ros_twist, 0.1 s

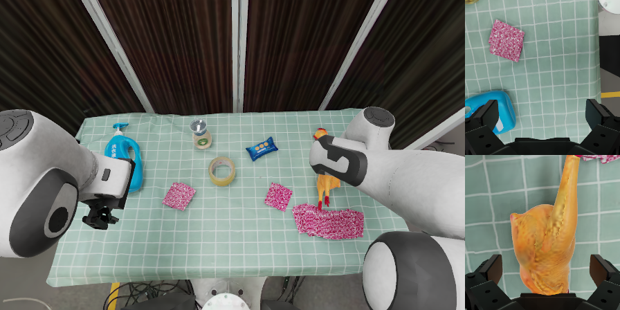R 544 -344 71, -2 0 -100, 1 100 0, 85. L 331 254 317, 1 1 -100, -100 1 -1, 85. Camera 198 -37 890, 42 5 -90, 8 -100 -2

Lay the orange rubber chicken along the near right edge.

right_twist: {linear: {x: 0.000, y: -0.001, z: -0.036}, angular: {x: 0.00, y: 0.00, z: 0.00}}
right_gripper: {position: 0.085}
left_twist: {linear: {x: 0.000, y: 0.000, z: 0.000}, angular: {x: 0.00, y: 0.00, z: 0.00}}
left_gripper: {position: 0.085}
